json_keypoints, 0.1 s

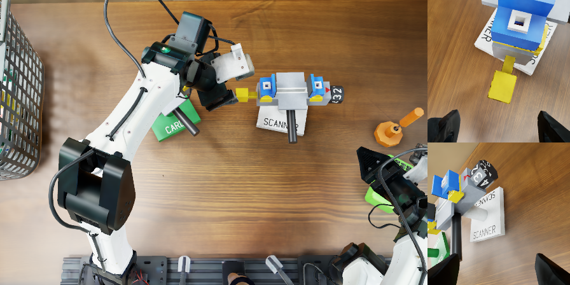R 235 -297 145, 82 30 -48, -17 -68 -71, 62. L 403 4 154, 17 -57 -81, -96 -27 -1, 61. Camera 30 32 906, 30 1 -95, 0 -100 -1
{"right": {"points": [135.9, -333.3, 202.9, 241.7, -269.2, 174.6, 227.8, -325.2, 115.8]}, "left": {"points": [382.1, 72.1, 250.4, 363.5, -6.9, 153.1, 441.9, 15.4, 154.1]}}

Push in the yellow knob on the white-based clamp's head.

{"right": {"points": [136.1, -333.2, 203.0, 241.8, -268.6, 175.0, 227.8, -325.4, 115.5]}, "left": {"points": [398.0, 71.3, 238.6, 366.9, -6.9, 143.8, 448.2, 2.2, 144.8]}}
